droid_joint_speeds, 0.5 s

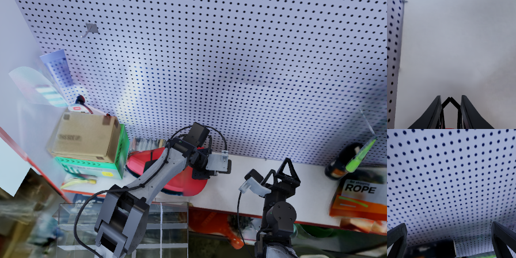R joints -8 79 18 65 11 -80, 372 -312 209, 95 -32 6, -11 -16 98, 92. L joints -32 134 116 -46 27 64, 429 -129 87, 9 -59 -80, -97 14 -21, 21. Camera 17 -12 886, 60 -5 -80, -3 -100 4

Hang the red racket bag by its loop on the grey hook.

[0.00, 0.00, 0.00, 0.00, 0.00, 0.00, 0.07, 0.10, -0.53, -0.79, 1.06, 0.13, -0.32, 1.00]
